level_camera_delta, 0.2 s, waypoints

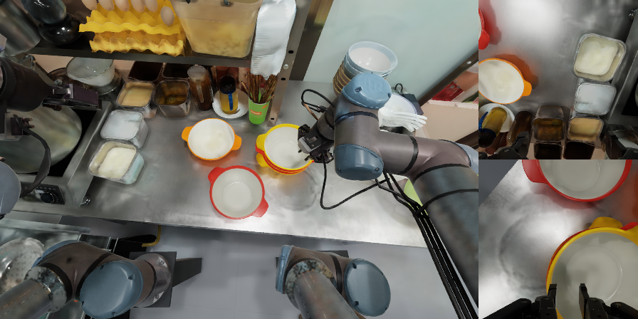R 225 571 301, -5 99 10, -54 -11 84, 28. L -361 343 304, 0 88 48, -100 1 -1, 87. Camera 769, 0 90 44, 100 0 0

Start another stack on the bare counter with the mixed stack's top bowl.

R517496513498495499501
